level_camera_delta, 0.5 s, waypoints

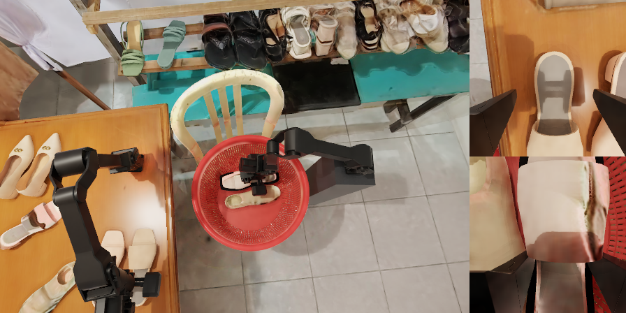R 65 1187 227, -25 96 -9, -11 6 99, 50. L -311 847 -169, -1 95 -32, -100 -1 -2, 85. Camera 921, -1 96 27, 100 1 0

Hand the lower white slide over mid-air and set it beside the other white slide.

R491327502502507489459 L500500500500500500501
